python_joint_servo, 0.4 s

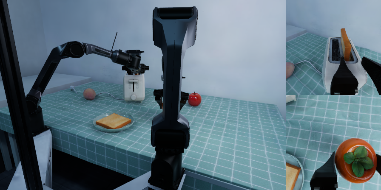R joints 19 85 -45 -5 29 13, 313 -194 86, 42 9 -90, 15 -99 -3, 77. L joints -42 125 -101 77 65 -106, 507 90 195, 84 44 -33, 47 -88 1, 44. Camera -426 -435 371, 85 44 -29, 46 -89 0
right.servo_j([0.334, 1.485, -0.792, -0.081, 0.500, 0.233])
right.gripper.move(0.077)
left.servo_j([-0.735, 2.174, -1.760, 1.342, 1.129, -1.849])
left.gripper.move(0.044)

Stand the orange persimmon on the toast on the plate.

right.servo_j([0.601, 1.355, -0.715, -0.200, 0.540, 0.444])
right.gripper.move(0.069)
left.gripper.move(0.045)
